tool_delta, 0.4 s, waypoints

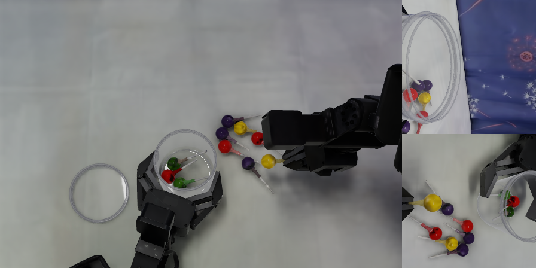R 149 781 195, -34 94 -2, -8 -1 100, 3. L -20 811 201, 32 18 93, 94 0 -33, 99. Camera 862, 0 96 29, 100 0 0

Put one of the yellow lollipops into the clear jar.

R575500474499507549497 L500500500500500500481
